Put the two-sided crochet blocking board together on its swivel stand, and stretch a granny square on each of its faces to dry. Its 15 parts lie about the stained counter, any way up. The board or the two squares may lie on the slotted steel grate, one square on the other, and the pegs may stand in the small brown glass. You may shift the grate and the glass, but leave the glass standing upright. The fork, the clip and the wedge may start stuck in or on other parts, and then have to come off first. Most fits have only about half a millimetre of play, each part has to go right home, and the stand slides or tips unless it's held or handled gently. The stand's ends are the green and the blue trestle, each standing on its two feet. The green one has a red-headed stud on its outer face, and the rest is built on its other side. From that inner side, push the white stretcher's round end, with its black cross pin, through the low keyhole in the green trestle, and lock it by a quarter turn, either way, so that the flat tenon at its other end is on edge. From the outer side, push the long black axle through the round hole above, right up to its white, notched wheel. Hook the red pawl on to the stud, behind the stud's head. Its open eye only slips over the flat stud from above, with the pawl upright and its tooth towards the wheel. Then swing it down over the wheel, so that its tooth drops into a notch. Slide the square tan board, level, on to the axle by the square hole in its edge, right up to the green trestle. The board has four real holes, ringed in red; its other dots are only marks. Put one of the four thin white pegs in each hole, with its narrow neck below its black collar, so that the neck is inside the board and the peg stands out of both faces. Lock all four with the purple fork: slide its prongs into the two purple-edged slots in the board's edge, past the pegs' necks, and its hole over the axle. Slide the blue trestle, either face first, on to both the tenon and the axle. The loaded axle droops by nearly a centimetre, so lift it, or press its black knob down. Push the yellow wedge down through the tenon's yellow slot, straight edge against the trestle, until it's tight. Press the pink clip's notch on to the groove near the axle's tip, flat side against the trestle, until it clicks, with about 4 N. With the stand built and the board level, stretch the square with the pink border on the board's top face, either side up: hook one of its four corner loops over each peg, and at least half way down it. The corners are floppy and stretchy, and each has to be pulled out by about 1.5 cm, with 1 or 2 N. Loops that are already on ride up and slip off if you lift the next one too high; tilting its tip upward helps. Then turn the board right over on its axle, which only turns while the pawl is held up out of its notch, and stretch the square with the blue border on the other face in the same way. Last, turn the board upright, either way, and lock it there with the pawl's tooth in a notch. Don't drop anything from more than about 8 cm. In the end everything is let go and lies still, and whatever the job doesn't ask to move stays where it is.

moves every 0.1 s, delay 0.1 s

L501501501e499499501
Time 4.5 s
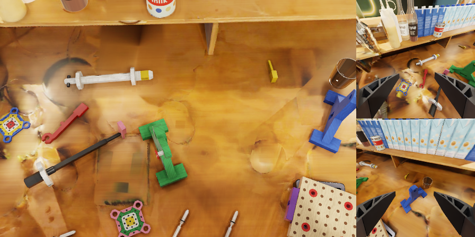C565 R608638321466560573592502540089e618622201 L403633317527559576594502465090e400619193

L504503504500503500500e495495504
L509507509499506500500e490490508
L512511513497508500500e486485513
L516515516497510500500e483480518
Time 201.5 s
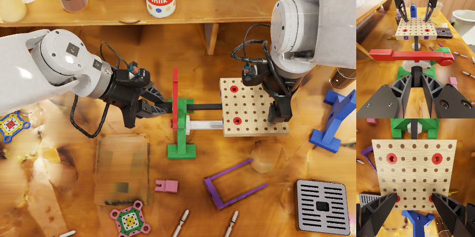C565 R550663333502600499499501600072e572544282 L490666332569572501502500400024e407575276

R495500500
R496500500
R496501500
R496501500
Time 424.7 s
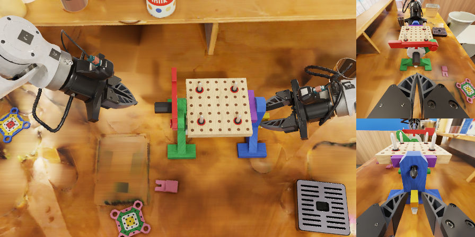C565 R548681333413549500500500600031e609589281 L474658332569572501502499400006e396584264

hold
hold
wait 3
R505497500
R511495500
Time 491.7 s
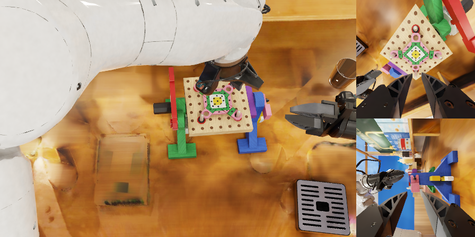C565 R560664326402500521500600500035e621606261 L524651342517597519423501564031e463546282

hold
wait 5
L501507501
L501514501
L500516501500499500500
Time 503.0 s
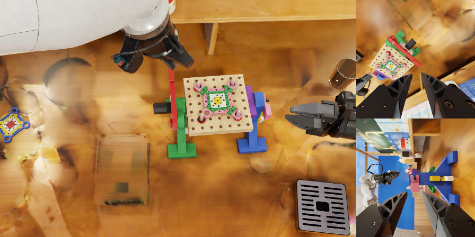C565 R560664326402500521500600500035e621606261 L490635344516596521424499565031e439537271

L464504497
L465507497e486499491
L469508497e491498492
L479504498
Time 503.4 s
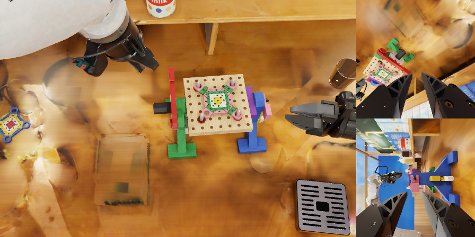C565 R560664326402500521500600500035e621606261 L476637344517596521424499564031e430537268

L485507498
L486509498
L486510498e500500499
L489509498e503498500
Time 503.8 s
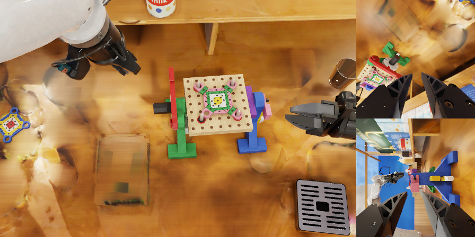C565 R560664326402500521500600500035e621606261 L469640343517596522423499564031e427538266

L490507498
L493505498
L495504498
L495504498
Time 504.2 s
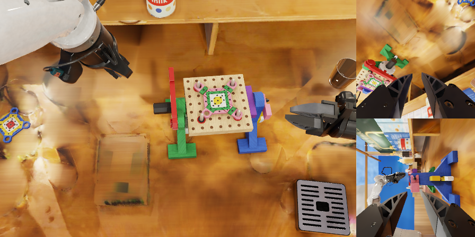C565 R560664326402500521500600500035e621606261 L465642343516596522423499564031e427538266

L496504498
L496505498e504499501
L496505498e504498501
L496503498
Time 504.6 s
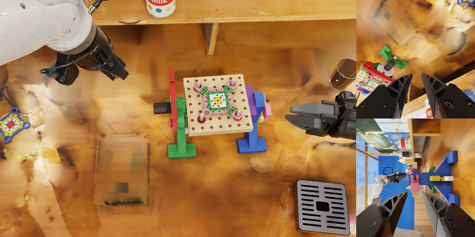C565 R560664326402500521500600500035e621606261 L463643343517596522423499564031e427538266

hold
hold
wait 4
R496488499503494496495
R492477499507488491495
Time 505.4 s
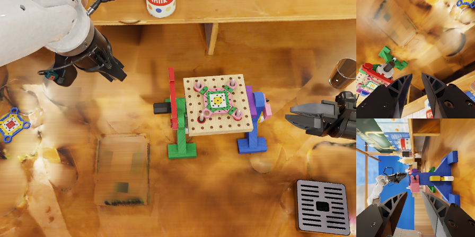C565 R560664326402502519502600500034e621605261 L463644343516596521423499564031e428537266

R491467503510486490500
R491467502510486490500
R491468502510487490500
R490468502509487490500
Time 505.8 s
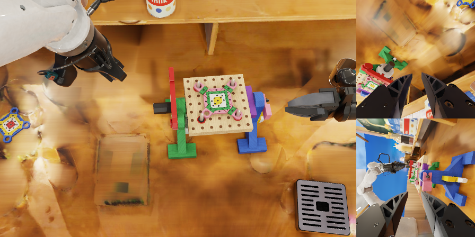C565 R556653326401515500515598513031e622599262 L463644343516596521423499564031e428537266

R490468501509486491500
R489468501510486491500
R489473501510486490500
R488476501510485491500e489474517
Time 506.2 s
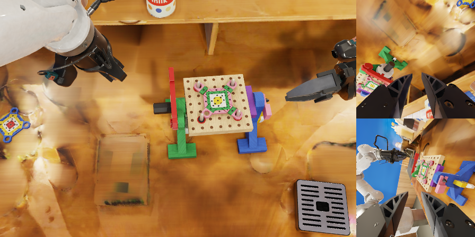C565 R553641326406531484525592529031e621592265 L463644343516596521423499564031e428537266

R487482501510485491500e486473520
R488489501510486490500
R487494500510486491500
R486497500511485492500
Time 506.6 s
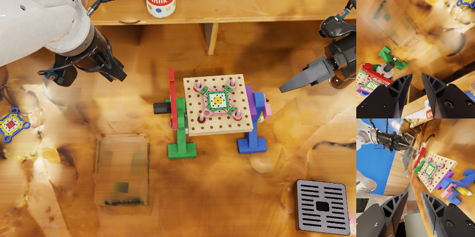C565 R548635326416546471529583548031e616583272 L463644343516596521423499564031e428537266

R486499500511485492500e481476517
R486499501511486492500e479474516
R487501500510486491500
R486501499510485491500
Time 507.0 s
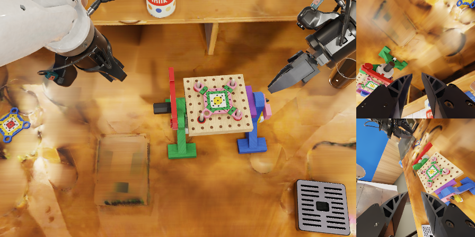C565 R543635326429560463526571566031e609575278 L463644343516596521423499564031e428537266

R485500499511485492500
R485499500511485493500
R485499500511485494500e478479509
R485499500511484494500e477477508
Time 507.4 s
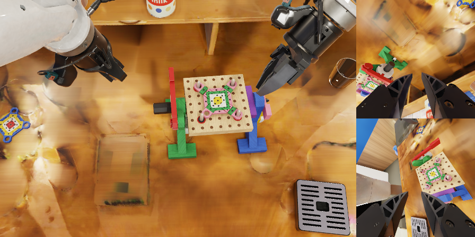C565 R537635326445573460517557580031e602569282 L463644343516596521423499564031e428537266

R487500499511484493500
R486501499511484494500
R485500500511484495500
R485499500511484495500
